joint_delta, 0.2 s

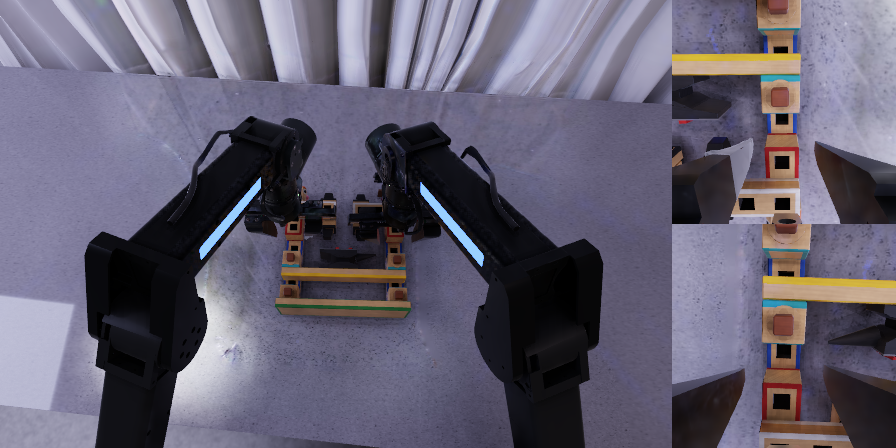R joints 20 140 117 -72 1 19, 420 -97 62, -8 -3 -100, -2 100 -3, 59. L joints -20 141 119 -71 3 -17, 429 96 65, -7 0 -100, 2 100 0, 53. Camera 150 -6 709, 42 3 -91, 2 -100 -2

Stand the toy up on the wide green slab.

R492516508501486511501 L497513499503500488499
